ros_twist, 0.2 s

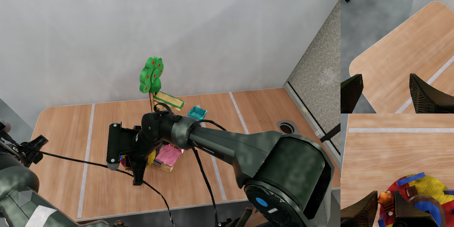R 207 130 104, -1 45 -89, 100 1 0, 19. L 180 378 200, 33 41 -85, 78 -62 1, 58. Camera -31 33 657, 59 -6 -80, -10 -100 0

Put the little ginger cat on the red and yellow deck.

right_twist: {linear: {x: 0.000, y: -0.015, z: 0.032}, angular: {x: 0.00, y: 0.00, z: 0.00}}
right_gripper: {position: 0.028}
left_twist: {linear: {x: 0.087, y: -0.079, z: -0.026}, angular: {x: -0.09, y: 0.02, z: -0.50}}
left_gripper: {position: 0.047}
